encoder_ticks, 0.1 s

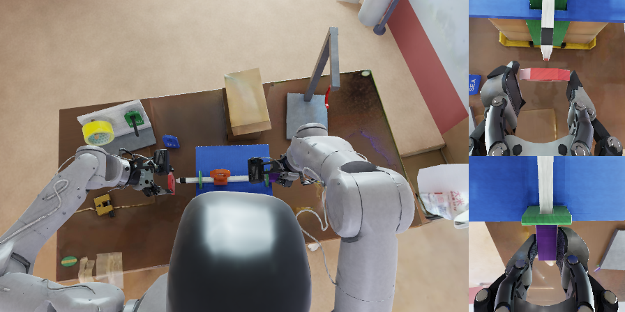R joints 49 -98 -84 -93 3 -36 -10, 418 -114 173, -3 23 -97, 99 14 0, 24. L joints 61 -26 -54 -101 40 -54 -27, 373 214 158, 13 -71 -70, -98 -18 0, 54. Camera 74 -3 1224, 35 2 -93, 10 -99 1
2605,937,1090,985,2083,1635,1936,24,2745,1753,1436,902,2501,1431,1746,54

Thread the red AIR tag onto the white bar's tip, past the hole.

2605,937,1090,985,2083,1635,1936,0,2739,1749,1440,900,2500,1431,1742,13
